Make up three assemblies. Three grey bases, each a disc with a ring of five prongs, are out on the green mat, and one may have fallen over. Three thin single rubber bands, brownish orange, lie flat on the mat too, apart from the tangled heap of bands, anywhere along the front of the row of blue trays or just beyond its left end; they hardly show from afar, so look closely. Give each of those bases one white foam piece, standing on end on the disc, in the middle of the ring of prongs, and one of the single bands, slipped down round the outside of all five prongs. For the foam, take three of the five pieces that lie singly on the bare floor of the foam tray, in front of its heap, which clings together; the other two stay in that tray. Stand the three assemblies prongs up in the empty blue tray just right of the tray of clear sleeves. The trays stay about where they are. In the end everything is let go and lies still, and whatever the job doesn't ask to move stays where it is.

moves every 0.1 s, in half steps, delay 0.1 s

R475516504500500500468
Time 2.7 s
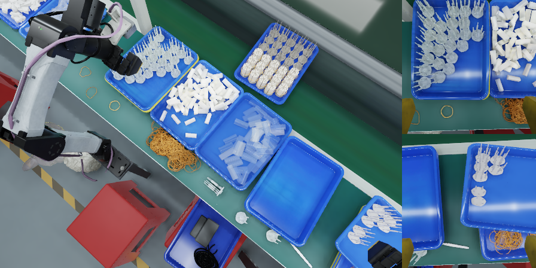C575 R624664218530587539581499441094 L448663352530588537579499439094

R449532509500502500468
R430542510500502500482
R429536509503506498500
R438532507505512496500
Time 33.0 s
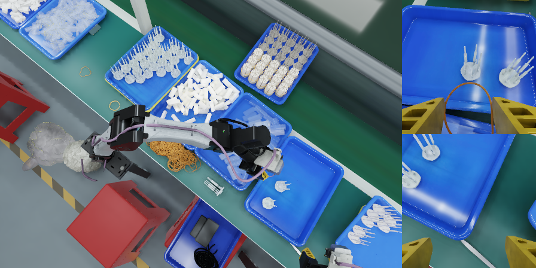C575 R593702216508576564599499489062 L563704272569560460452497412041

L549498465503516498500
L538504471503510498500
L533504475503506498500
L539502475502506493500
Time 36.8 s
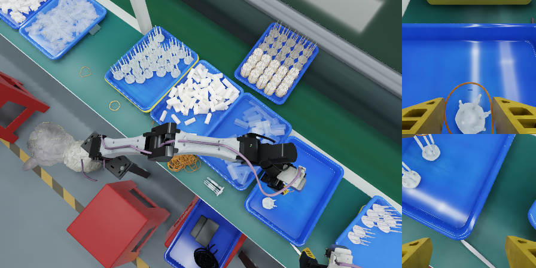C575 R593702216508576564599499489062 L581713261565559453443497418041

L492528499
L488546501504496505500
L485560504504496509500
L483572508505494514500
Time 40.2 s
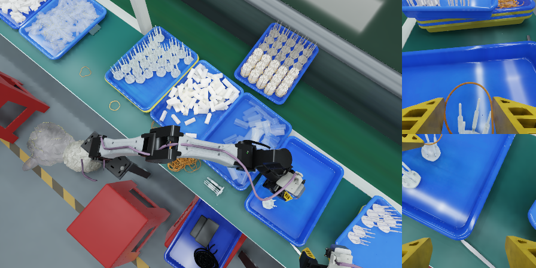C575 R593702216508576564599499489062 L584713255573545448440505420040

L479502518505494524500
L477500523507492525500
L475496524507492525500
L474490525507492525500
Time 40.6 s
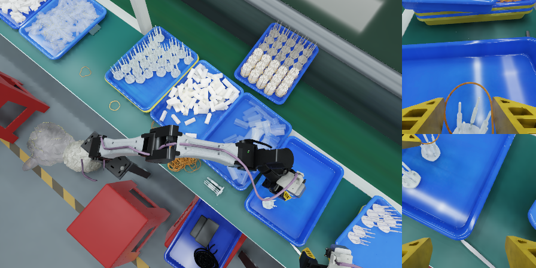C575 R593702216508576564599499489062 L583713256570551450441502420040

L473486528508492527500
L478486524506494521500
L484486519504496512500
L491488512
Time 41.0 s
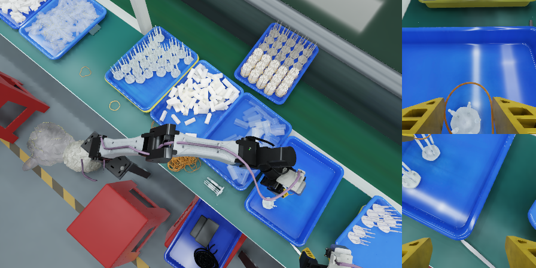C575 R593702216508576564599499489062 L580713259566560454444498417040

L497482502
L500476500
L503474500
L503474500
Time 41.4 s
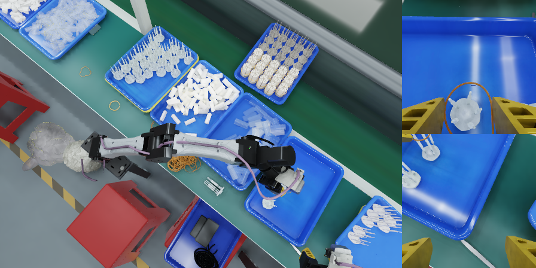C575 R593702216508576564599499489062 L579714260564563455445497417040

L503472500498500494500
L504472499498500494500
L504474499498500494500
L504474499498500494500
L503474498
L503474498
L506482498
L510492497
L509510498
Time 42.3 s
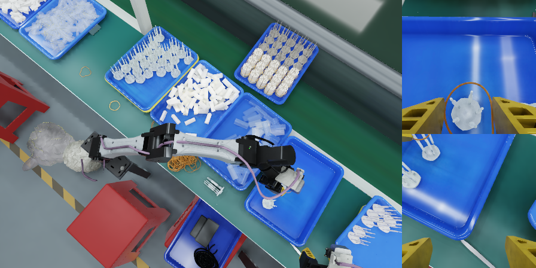C575 R593702216508576564599499489062 L579714260564562455445498417040

L509528498
L503546498
L497562500
L494568499500500507500
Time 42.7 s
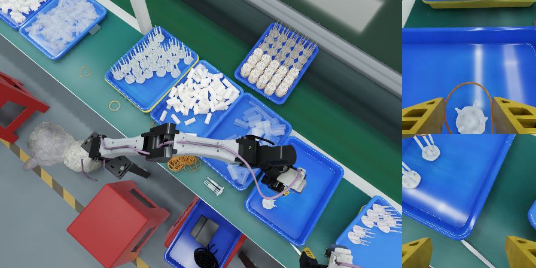C575 R593702216508576564599499489062 L581713260567559455444500417040

L494560499500500507500
L497556500
L494562499500500507500
L493570500499500508500
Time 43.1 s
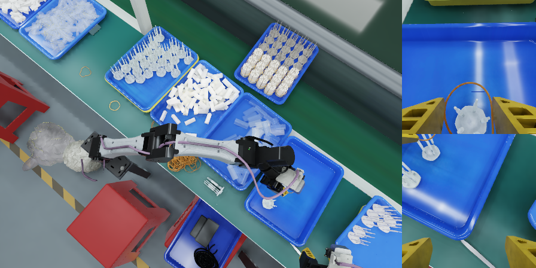C575 R593702216508576564599499489062 L581715260568558455444500417040

L492574499500500510500
L492566499500500510500
L493560500500500510500
L492560499500500510500
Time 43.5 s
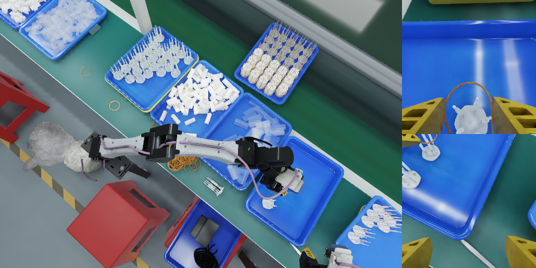C575 R593702216508576564599499489062 L581716260568558455444501417040

L492562499500500510500
L490562500500500510500
L490562500501500512500
L490556500501500512500
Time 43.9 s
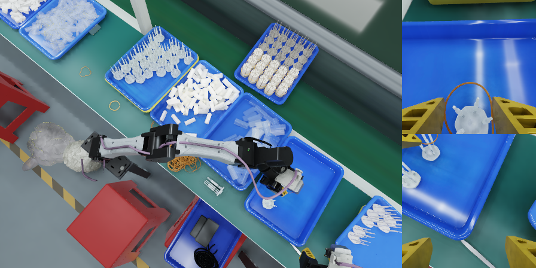C575 R593702216508576564599499489062 L581717260568558455444501417040

L494542499500500507500
L494526499
L497510500
hold
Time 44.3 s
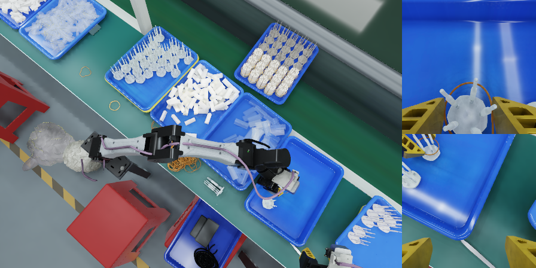C575 R593702216508576564599499489062 L580725260565561455445498417040

L504494499
L502494499
L502496499
hold
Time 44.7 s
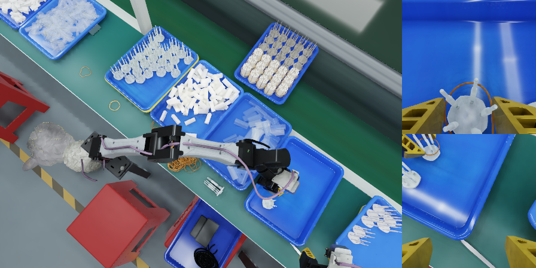C575 R593702216508576564599499489062 L580724260565561455444499417040

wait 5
R475506514492492493500 L500498500500500500514
R449512529488486487500 L502496499500500500511
R444514532485486484500 L502498499500500500506
R459516529484498482500 L497468502
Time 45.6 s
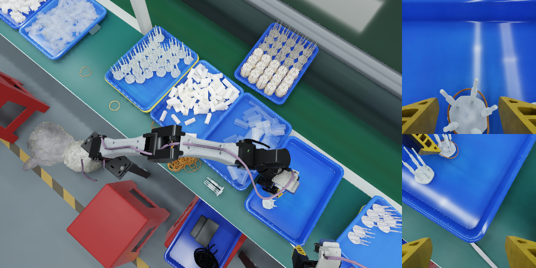C575 R585703219502578562600495503062 L580724260566561455444499417052

R475516529484506479500 L492440506
R471516535483506478500 L486412508
R489506528491508482500 L487416510
R487498535496508481500 L475396517
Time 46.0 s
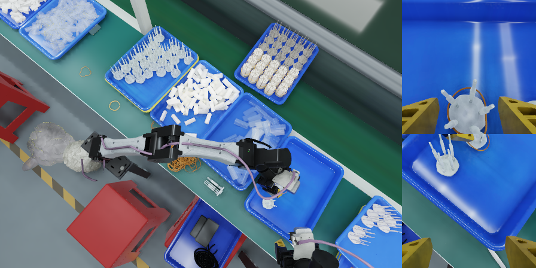C575 R574708223502585552598489515062 L579723260564562455445497417051

R474490545496504478500 L464378522499498496500
R459488549497496480500 L460374523498498494500
R455494554494496479500 L442390529499492496500
R460496550495498476500 L425420534499486498500
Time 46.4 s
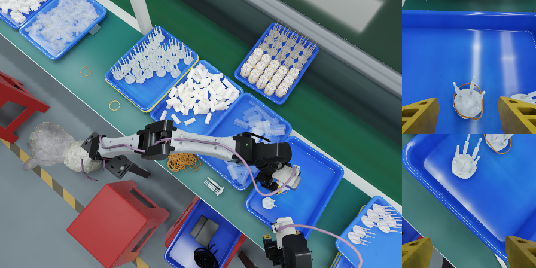C575 R567711227507589545596481523062 L576713263565562456446497416051

R459492551496496478500 L418446537500484500500
R451492552497492480500 L424450542500480497500
R455496549494492479500 L431446548502476493500
R452498549493490478500 L427442550501476492500
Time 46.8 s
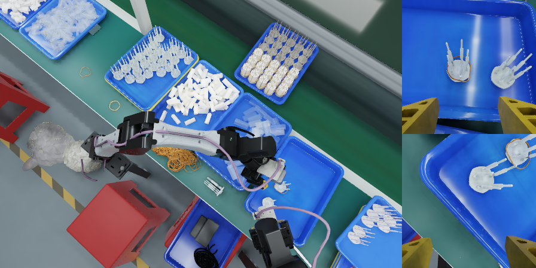C575 R558713233512591539591474532062 L562710267563566460451494413051

R469496536497496482500 L452442539502480489500
R470498530494496482500 L452444539502480489500
R467500530493492480500 L446452541502480489500
R452502539487488477500 L423464548502478496500
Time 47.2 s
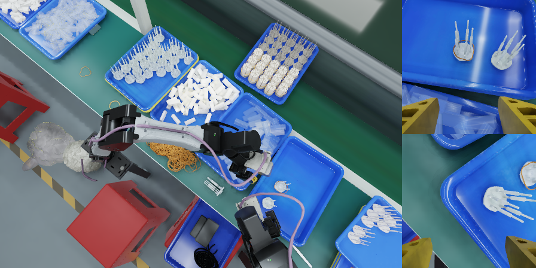C575 R550714239516592536587469539062 L552707272567566465458495409051

R469502526491492482500 L446460538501482494500
R473504523490492480500 L449456539501480492500
R471504522487490477500 L442464539501480492500
R455506534483484475500 L419478546502476496500
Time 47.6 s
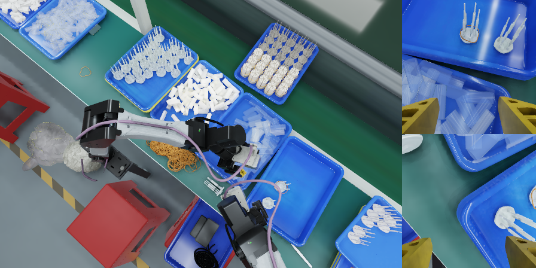C575 R542716244520593532582466546062 L542706277568567470465494406051

R470506523487488480500 L442474539502482496500
R474506519486488478500 L445470539502480493500
R473506518483486475500 L440474540502480493500
R457510530481482472500 L417486546502478499500
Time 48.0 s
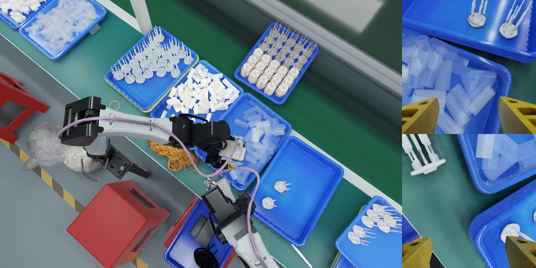C575 R534717250523593528577465554062 L532706282570568476473494404051

R473512518483484475500 L439482536502482496500
R480512513482484473500 L441480537502482496500
R478508514481484472500 L433486538503480498500
R462508526481480469500 L414494545503476500500
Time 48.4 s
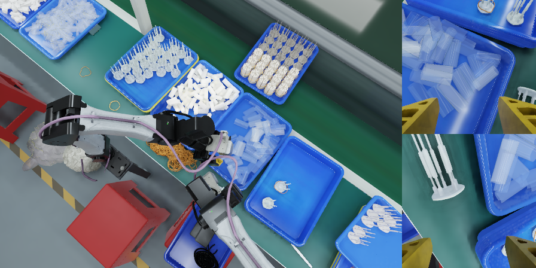C575 R525719255527593524570463562062 L522706287571568481480494402051

R475512514484484472500 L437490535502482499500
R482514506480484470500 L435492537503482500500
R482510509479482468500 L429500539502480503500
R467510523479480468500 L407508543502478506500
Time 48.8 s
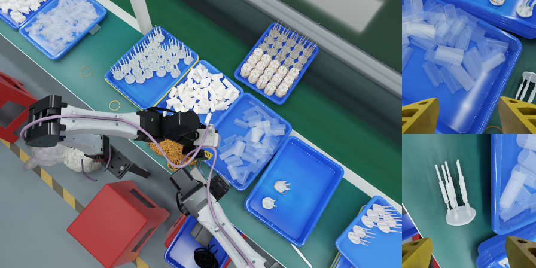C575 R516721260532592521562463569062 L513705292573568488488495401051

R483512508481484472500 L427504533501482504500
R509510488482488473500 L429502532501482504500
R530502477485494476500 L424510535501482504500
R531496484490496480500 L406518541500478507500
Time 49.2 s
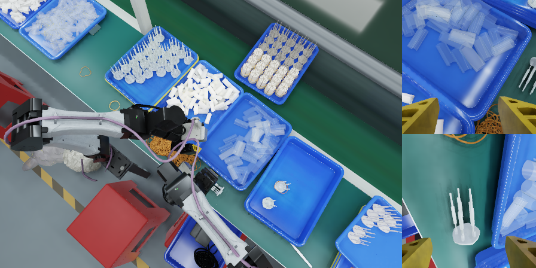C575 R510723263536591519555463575062 L503705297573568493496495400051

R524498492494498485500 L425512530500484507500
R521500494495498486500 L428512527500484507500
R516502495496498488500 L422518529502484509500
R512504496496498491500 L404526535500480510500
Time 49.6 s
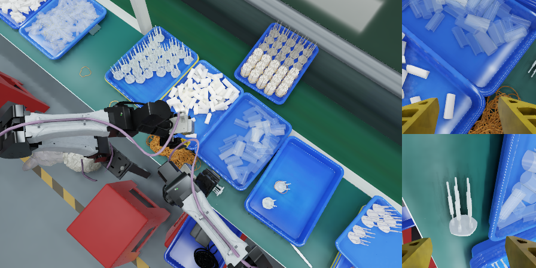C575 R512722262539590517553462576062 L493705303573569500505495400051

R509506498498500494500 L424520522502488509500
R503502500 L426520518500490507500
L422526519500490510500
L405530527498486511500
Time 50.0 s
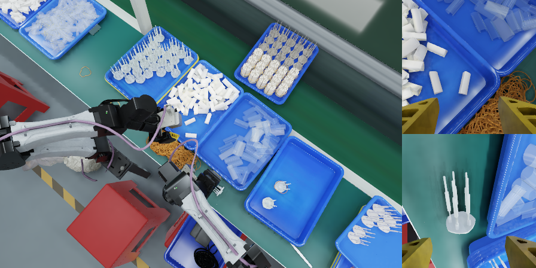C575 R513723262543589516551462577062 L483706309572570507515495401051

L427524513499492508500
L427526510499494508500
L422532509497494510500
L407532520497490510500
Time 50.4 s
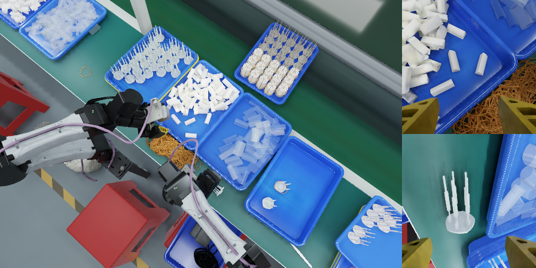C575 R513723262543589516551461577062 L472708315570570514524496403051

L431526505497496510500
L433528498497500510500
L430530498496500508500
L413534511494494509500
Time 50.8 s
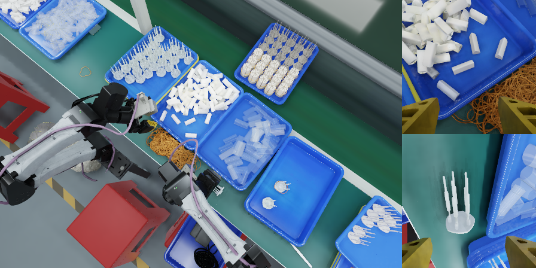C575 R513723262543589516551461577062 L461709321567571521533497406051

L438528497495500506500
L444528489495506506500
L443528491495506504500
L425530504495498504500
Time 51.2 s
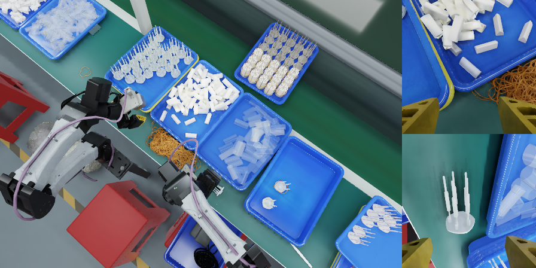C575 R513723262543589516551461577062 L449711326562574527542499409051

L451524492497504502500
L459520489498508501500
L455518494500508500500
L436522508500498500500
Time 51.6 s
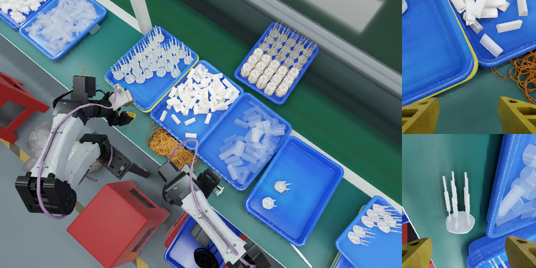C575 R513723262543589516551461577062 L438715330557576530548498412051

L460514500
L462506503504506499500
L457506510506504498500
L443508518506496498500
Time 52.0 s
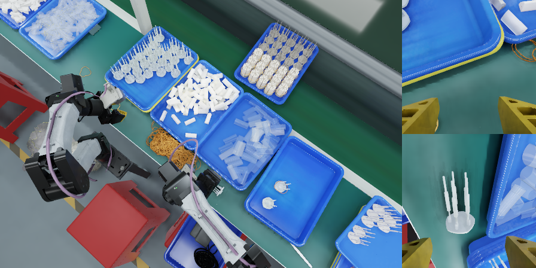C575 R513723262543589516551461577062 L428720333554578531553497415051

L463508511
L472504509507502500500
L476496511508502501500
L474498512507498500500
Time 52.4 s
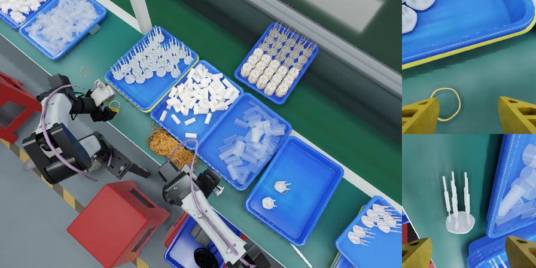C575 R513723262543589516551461577062 L419723336552578534557497418051

L479500508
L485498504503500498500
L491496502
L493494500502500496500
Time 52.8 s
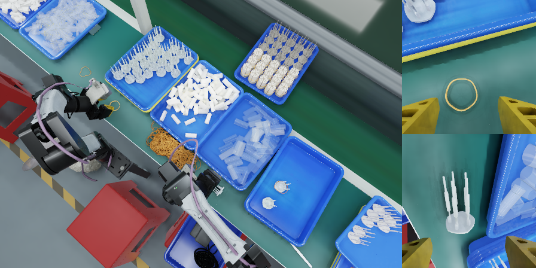C575 R513723262543589516551461577062 L414724339550579536559499419051

L494496499500498497500
L494496499
L496496498
L499496496
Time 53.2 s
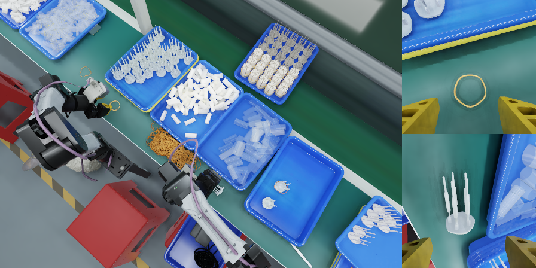C575 R513723262543589517551461577062 L412725341549579537560500420051

L504494492
L508494491
L510494490
L510494490
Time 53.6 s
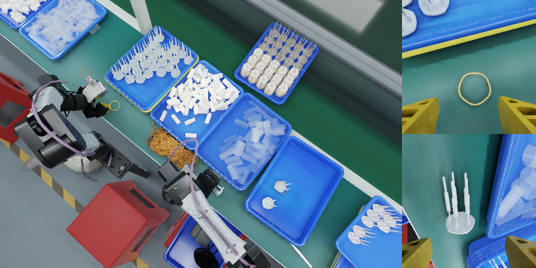C575 R513723262543589517551461577062 L411725341549579538560501420051

L510492490
L510494490
L508494491
L506494495
L505494496
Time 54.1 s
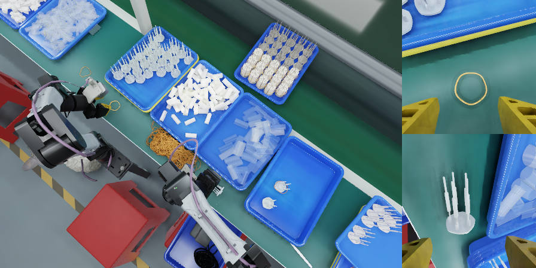C575 R513723262543589516551461577062 L411725340550578536560499420051

L504496499
hold
hold
hold
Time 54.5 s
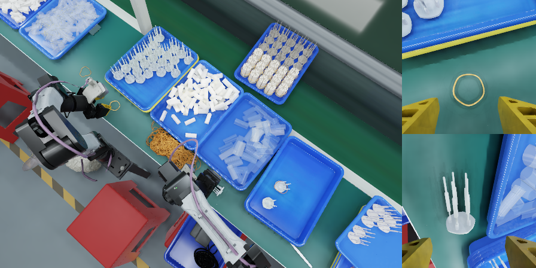C575 R513723262542589516551461577062 L412724340551578537560499420051

hold
R502526506500500500484 L509524506500500500510
R503546510500500500484 L516542511500502500510
R505562514500502500491 L520556510500502500507
R506558508 L519552508
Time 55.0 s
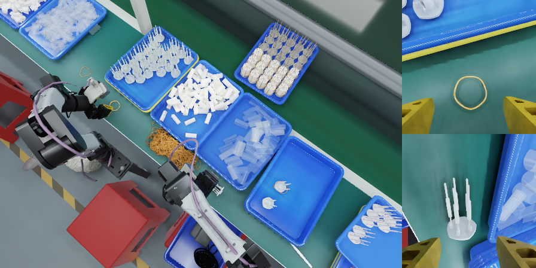C575 R513725263542589517551461577047 L413726341551578537559500419061

R507552510 L509544508
R507540510 L503536510
R506536508 L502534506
R506532505 L504530502
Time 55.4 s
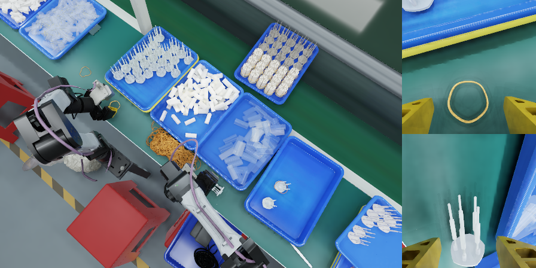C575 R513732264542589517552461576047 L415732342551578537559500419061

R510532503 L504528502
R510530500 L506528501
R510524500 L506524498
R510522500 L506524495
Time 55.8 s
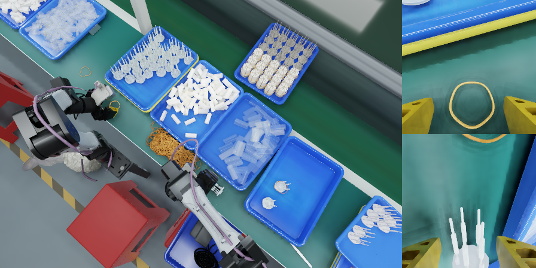C575 R513735265541589518553461575047 L414735343551577538559501419061

R510524500495498496500 L506526495
R512520499495498496500 L507524492
R512518496495498496500 L507520492
R509512496 L505514494
